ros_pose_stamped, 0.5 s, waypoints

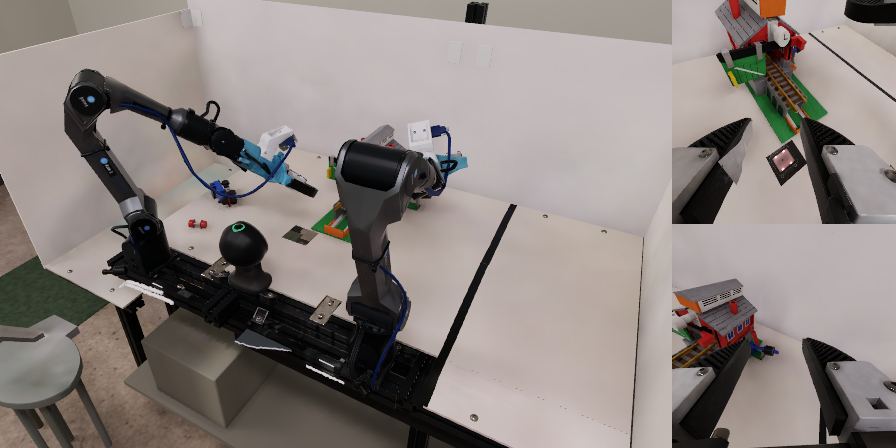R 404 -221 339, 91 25 -33, 35 -89 28, 70. L 285 42 262, 60 -51 -62, -57 -81 12, 61. Camera -543 -509 840, 71 40 -57, 49 -87 0
right_pose: {position: {x: 0.4035, y: -0.2207, z: 0.3387}, orientation: {x: 0.784, y: 0.229, z: 0.577, w: 0.009}}
right_gripper: {position: 0.0698}
left_pose: {position: {x: 0.2851, y: 0.0420, z: 0.2625}, orientation: {x: 0.865, y: -0.246, z: 0.396, w: 0.185}}
left_gripper: {position: 0.0608}

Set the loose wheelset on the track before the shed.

right_pose: {position: {x: 0.4035, y: -0.2205, z: 0.3387}, orientation: {x: 0.784, y: 0.229, z: 0.577, w: 0.009}}
left_pose: {position: {x: 0.2011, y: 0.1631, z: 0.2198}, orientation: {x: 0.970, y: -0.052, z: 0.211, w: 0.110}}
left_gripper: {position: 0.0615}
